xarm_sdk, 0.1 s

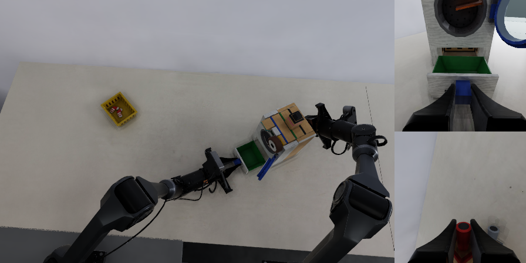R 506 -407 81, 60 36 -71, -61 -37 -71, 17. L 353 -157 29, 47 -85 -24, -88 -48 -2, 18. Camera 71 -36 966, 39 2 -92, 6 -100 0
right.set_servo_cartesian([506.3, -406.7, 80.7, -135.1, -0.1, -58.8])
right.set_gripper_position(145)
left.set_servo_cartesian([353.0, -156.5, 29.3, -174.7, -76.1, -66.3])
left.set_gripper_position(151)

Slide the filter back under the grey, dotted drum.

right.set_servo_cartesian([506.4, -406.8, 80.7, -135.1, -0.1, -58.8])
right.set_gripper_position(0)
left.set_servo_cartesian([356.6, -163.4, 29.3, -178.2, -75.9, -62.5])
left.set_gripper_position(0)
